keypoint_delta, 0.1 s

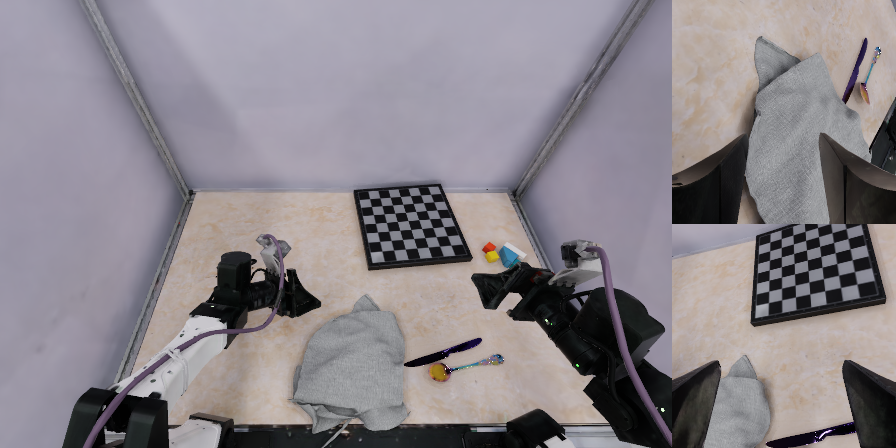R 311 534 293, -19 26 95, 94 33 9, 88. L -55 700 330, 81 40 43, 58 -64 -51, 52. Camera 835, 1 78 62, 100 -1 0

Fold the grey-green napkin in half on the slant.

R500500500 L507522511510495460519507470
